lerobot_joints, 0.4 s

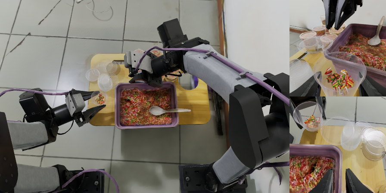R joints 20 106 68 -33 -49 -64, 315 18 119, -6 78 -62, 100 5 -3, 15. L joints 16 96 14 34 78 49, 253 131 94, 41 -90 -15, -91 -41 -3, 44. Camera 60 1 727, 30 -3 -95, -4 -100 2
{"right_j1.pos": 19.8, "right_j2.pos": 105.9, "right_j3.pos": 67.5, "right_j4.pos": -33.0, "right_j5.pos": -48.8, "right_j6.pos": -63.5, "right_grip.pos": 17, "left_j1.pos": 15.8, "left_j2.pos": 95.6, "left_j3.pos": 14.3, "left_j4.pos": 33.9, "left_j5.pos": 77.9, "left_j6.pos": 48.6, "left_grip.pos": 49}

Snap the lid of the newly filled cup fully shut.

{"right_j1.pos": 18.6, "right_j2.pos": 112.1, "right_j3.pos": 70.2, "right_j4.pos": -30.1, "right_j5.pos": -59.7, "right_j6.pos": -67.9, "right_grip.pos": 17, "left_j1.pos": 14.5, "left_j2.pos": 89.1, "left_j3.pos": 15.9, "left_j4.pos": 28.1, "left_j5.pos": 76.9, "left_j6.pos": 43.9, "left_grip.pos": 48}
